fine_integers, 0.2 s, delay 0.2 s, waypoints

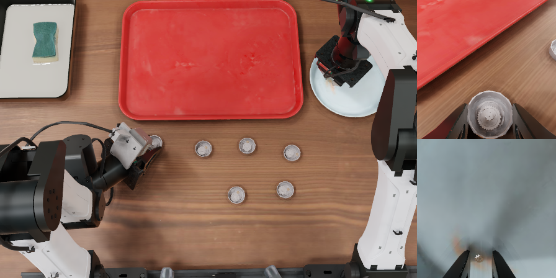R 434 -251 19, 0 0 -100, -73 -69 0, 18. L 286 151 14, 61 -64 -47, -72 -69 1, 35. Camera 17 29 913, 30 0 -95, -2 -100 0
43353,-25101,1907,-28836,12431,87,1759,28640,15133,1405,21994,-9277,13124,3481

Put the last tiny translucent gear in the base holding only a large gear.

43346,-25100,1884,-28844,12417,96,0,28603,15147,1334,22034,-9216,13277,2948
